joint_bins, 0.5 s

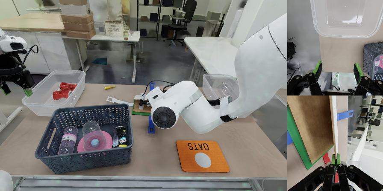R joints 41 3 3 -141 -95 133 44, 489 -123 75, 83 -20 -52, 52 -5 85, 5. L joints 10 -36 1 -144 2 110 13, 359 483 199, -1 0 -100, -2 -100 0, 73. Camera -82 23 555, 79 -4 -61, -1 -100 5

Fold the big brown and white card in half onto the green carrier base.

135 139 133 122 106 100 162 0 128 128 128 128 128 128 128 223
